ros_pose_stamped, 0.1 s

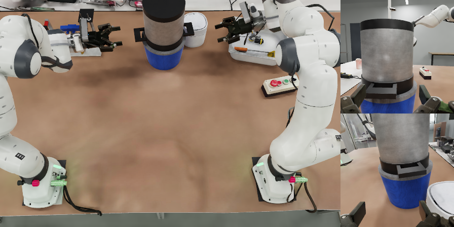R 633 -285 209, -6 94 -34, 100 4 -7, 87. L 590 175 246, 15 -99 3, -99 -15 1, 88. Camera -288 -23 1250, 42 -2 -91, -2 -100 2
right_pose: {position: {x: 0.6328, y: -0.2852, z: 0.2092}, orientation: {x: -0.582, y: -0.575, z: -0.377, w: 0.435}}
right_gripper: {position: 0.0872}
left_pose: {position: {x: 0.5905, y: 0.1750, z: 0.2465}, orientation: {x: 0.529, y: -0.451, z: 0.544, w: 0.471}}
left_gripper: {position: 0.0876}

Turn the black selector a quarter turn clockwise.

right_pose: {position: {x: 0.5900, y: -0.3337, z: 0.2065}, orientation: {x: -0.638, y: -0.570, z: -0.338, w: 0.391}}
right_gripper: {position: 0.0806}
left_pose: {position: {x: 0.5913, y: 0.2027, z: 0.2638}, orientation: {x: 0.527, y: -0.454, z: 0.543, w: 0.471}}
